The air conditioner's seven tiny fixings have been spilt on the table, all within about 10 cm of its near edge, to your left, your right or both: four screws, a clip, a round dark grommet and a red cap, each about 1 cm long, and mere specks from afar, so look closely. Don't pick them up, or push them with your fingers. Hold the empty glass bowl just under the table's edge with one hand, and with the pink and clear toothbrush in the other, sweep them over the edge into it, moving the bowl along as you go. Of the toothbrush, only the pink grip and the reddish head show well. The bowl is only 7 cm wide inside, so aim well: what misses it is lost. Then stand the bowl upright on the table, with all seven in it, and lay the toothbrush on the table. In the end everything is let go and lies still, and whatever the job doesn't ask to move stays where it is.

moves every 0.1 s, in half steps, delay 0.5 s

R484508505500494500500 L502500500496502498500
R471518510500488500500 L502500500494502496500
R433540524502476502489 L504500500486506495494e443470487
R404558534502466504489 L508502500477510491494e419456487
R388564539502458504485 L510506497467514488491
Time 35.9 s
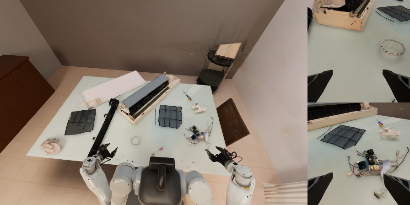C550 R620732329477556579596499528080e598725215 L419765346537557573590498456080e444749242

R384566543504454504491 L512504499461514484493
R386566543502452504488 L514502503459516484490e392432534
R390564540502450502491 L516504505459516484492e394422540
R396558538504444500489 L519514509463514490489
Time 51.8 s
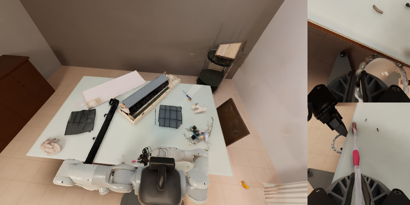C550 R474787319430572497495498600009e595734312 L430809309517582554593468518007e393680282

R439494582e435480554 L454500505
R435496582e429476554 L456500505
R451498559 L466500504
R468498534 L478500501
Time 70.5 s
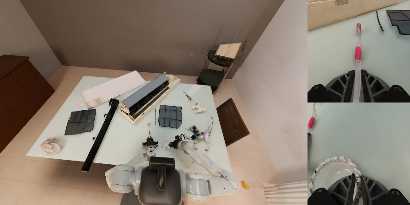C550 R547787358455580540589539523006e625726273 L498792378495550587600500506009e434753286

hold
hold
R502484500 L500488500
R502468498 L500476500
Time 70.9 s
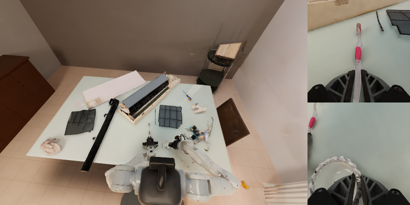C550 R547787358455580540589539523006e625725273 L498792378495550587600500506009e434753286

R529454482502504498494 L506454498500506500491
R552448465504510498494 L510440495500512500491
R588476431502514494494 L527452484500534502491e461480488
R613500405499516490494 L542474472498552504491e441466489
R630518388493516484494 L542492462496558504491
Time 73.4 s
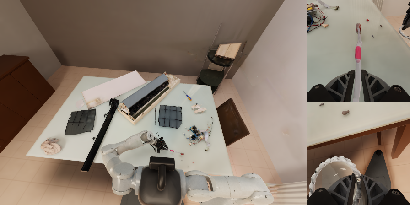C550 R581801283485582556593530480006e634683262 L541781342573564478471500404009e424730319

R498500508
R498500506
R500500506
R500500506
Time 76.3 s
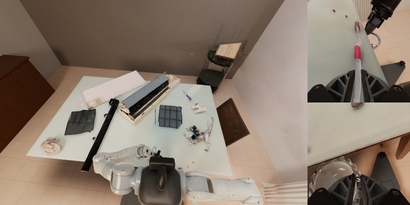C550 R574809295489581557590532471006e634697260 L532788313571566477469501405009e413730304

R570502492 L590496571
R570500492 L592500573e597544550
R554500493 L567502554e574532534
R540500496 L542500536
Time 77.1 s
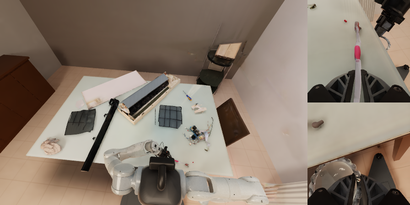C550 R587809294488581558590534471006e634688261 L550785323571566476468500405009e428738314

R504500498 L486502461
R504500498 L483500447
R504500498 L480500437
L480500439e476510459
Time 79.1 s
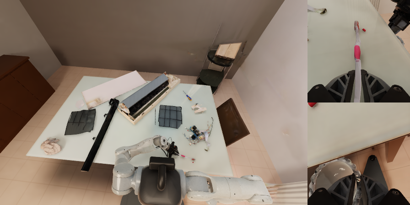C550 R600809293489581558590533471006e634682262 L566785333570567476468500405009e447743320

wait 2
L500514500500504502491
L502526500502510504491
L497520488500506502491
L495506478
L488502461
L485500449
L483502443
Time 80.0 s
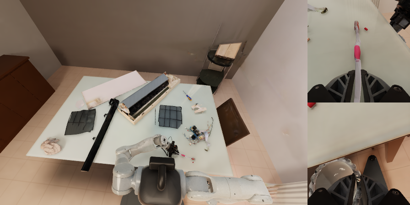C550 R600809293489581558590533471006e634682262 L566787334569568475466500406009e448743320

L483502443
L483502443
L485500445
L485500443500502502491
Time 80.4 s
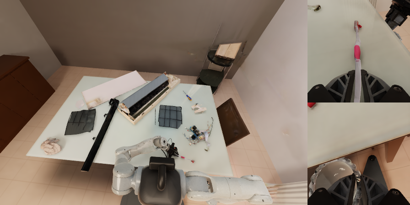C550 R600809293489581558590533471006e634682262 L564788328568568474465500406009e446743318

L483500443
L487500453e484514467
L490502463e488512469
R499500488 L493484484
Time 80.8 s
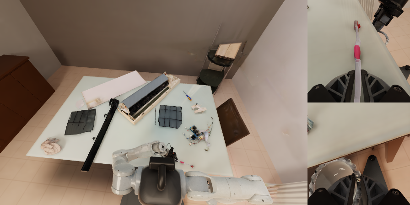C550 R600809293489581558590533471006e634682262 L560788317568568474465500406009e441745313

R499500478 L494468504
R497502456 L471468550
R496502438 L445480587
R495504444 L447492587
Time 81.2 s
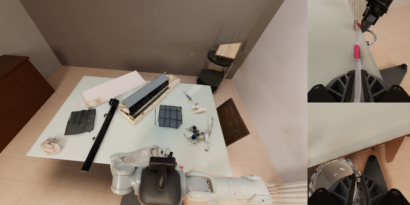C550 R600809293489581558590533471006e634682262 L558788309567569474464500407009e438746310

R494504460 L465496560
R495500482 L483498525
R495502490 L495500510
R496500498
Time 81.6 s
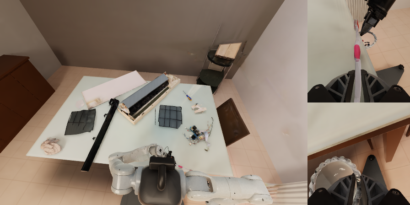C550 R601809288490581558590532471006e634682262 L553783313568568472463499407009e435744310

hold
hold
hold
hold
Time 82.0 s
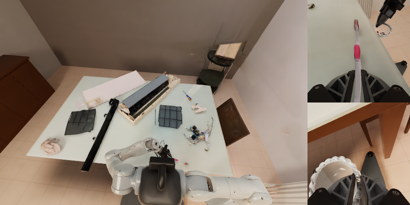C550 R600809281489581558590532471006e634684261 L547783324568569474464500407009e430740313

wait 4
R498484500500498500494 L496502500
R496468502500496500494 L492502500500498498491
R498434502500490500494 L480504505498496496491
R496406502500484500494 L472504506498496494491
R500392502500482496494 L461508510498494492491
R502388502498482496494 L455508511497494490491
R508420532498484496494 L447512515497492490491
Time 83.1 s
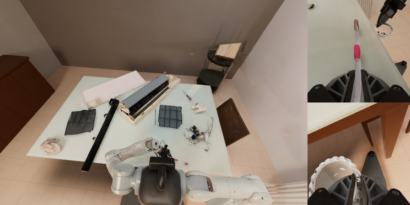C550 R599807281488581558590533472006e634681262 L547783324568569474464500407009e429740312

R520452561498488494494e454418499 L443512515495492488491
R518476599504490496494e469452488 L449514513495494490491
R521490621506492496494 L457516513498494494491
R517498623504490498494 L470516508498496496491e487498475
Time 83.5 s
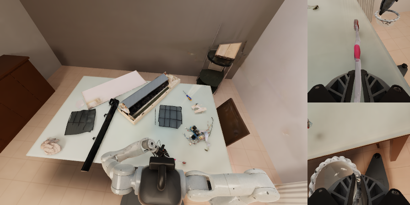C550 R595785283479580556592535484006e628662266 L540784325573564475467500406009e422738307

R517500621504492498494 L480516505e493504480
R514504595506494500494 L490516503498496498491
R506508570504496502494 L492516502
R504518540 L494518502
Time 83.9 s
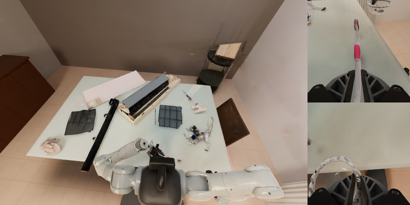C550 R597781295477582553594533489006e622650267 L531785328578558476470500404009e415735301

R501520524 L496518502
R498524508 L498518500
R498524506 L498516498
R498514504 L500508498
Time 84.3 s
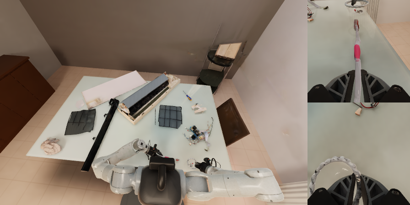C550 R600782315475581552594533494006e624652265 L528788329580556477472500404009e414735298

R500504504
hold
hold
R502500502500498498522 L500502500500500500519
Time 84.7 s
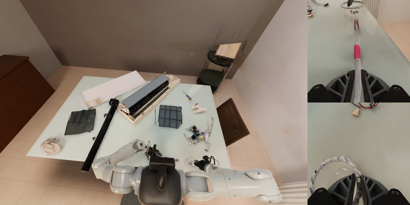C550 R601786319475581553594533495006e627657265 L527791329580556477473500404009e414735298

R502500502500498498522 L500502500500500500519
R502500502500500500517 L500502500500500500514
hold
hold
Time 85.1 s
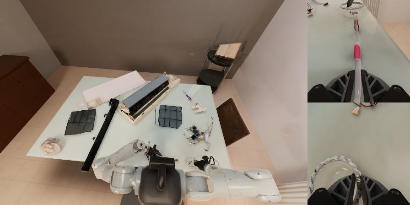C550 R600787320474581553594533495006e628659265 L527791329580556477473500404009e414735297

hold
hold
R502490496 L496490502
R505482490 L492480502
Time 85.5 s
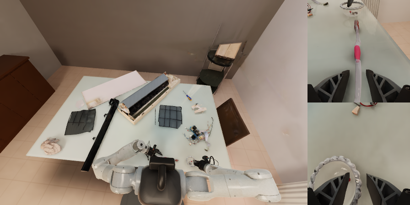C550 R601787319474581553594533495027e627659265 L527792329580556477473500404027e414735297

R518462473 L484454505500500500506
R528444460 L476432507502500500506
R536436458 L475424511504500500508
R536436458 L475424509502502500506
R528452468 L482444507502502500505
R521468481 L488464509e492492494
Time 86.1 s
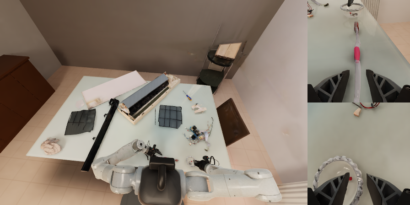C550 R601785318473581553594534496027e626656265 L526789329580556477473499404028e413734297

R510484491 L494482502e498500494
R506494496 L498494500
hold
hold
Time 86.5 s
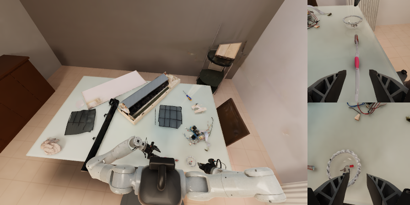C550 R605773310473581553594534496027e617643265 L521775330580556477473499404037e408728297

hold
hold
hold
hold
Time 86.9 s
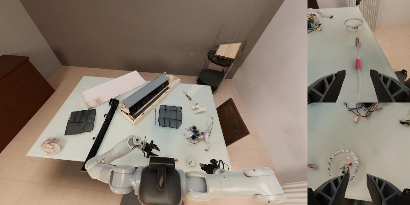C550 R607770309474581553594533496027e614640264 L520772331580556477473500404039e407727296

hold
hold
hold
hold
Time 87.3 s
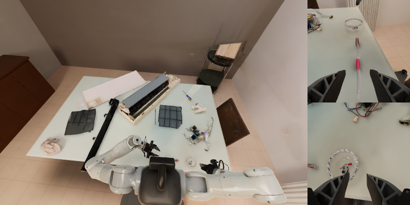C550 R607770308474581553594533496027e614640264 L520772331580556477473500404039e407727296

hold
hold
hold
hold
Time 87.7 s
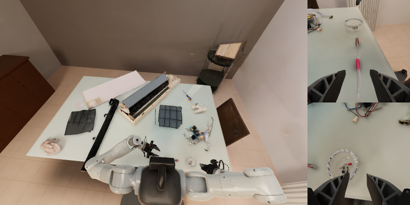C550 R607770308474581553594533495027e614640264 L520772331580556477473500404039e407727296

done
